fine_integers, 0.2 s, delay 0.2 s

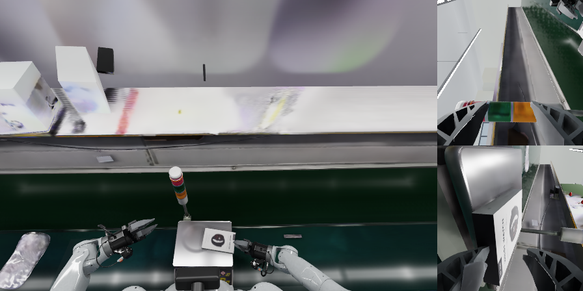R 276 -154 140, 36 89 -26, 7 25 96, 42. L 284 207 388, 48 -88 0, 0 0 -100, 48. Camera -56 -52 1235, 67 -2 -74, -2 -100 1
27574,-15397,13953,4099,22754,17313,4209,28438,20658,38807,-4950,19401,-19403,4755

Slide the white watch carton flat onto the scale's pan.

27896,-12817,14011,4035,22777,17351,4296,28433,20653,38830,-4944,19403,-19396,4880
